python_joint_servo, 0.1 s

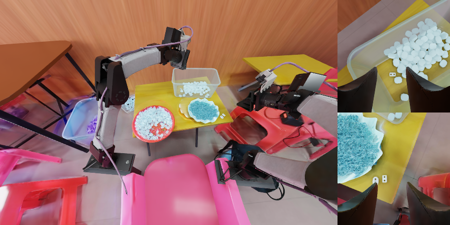R joints -27 66 41 -24 -51 -41, 293 -329 139, 72 50 -48, 57 -82 -1, 39. L joints -32 129 121 -22 0 0, 532 -28 191, 73 -46 -50, -54 -84 1, 40. Camera -90 -5 549, 59 8 -81, 8 -100 -4
right.servo_j([-0.475, 1.149, 0.715, -0.424, -0.888, -0.724])
right.gripper.move(0.039)
left.servo_j([-0.562, 2.254, 2.112, -0.387, 0.002, -0.004])
left.gripper.move(0.040)

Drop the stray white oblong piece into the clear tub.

right.gripper.move(0.040)
left.servo_j([-0.563, 2.086, 2.014, -0.426, 0.000, -0.001])
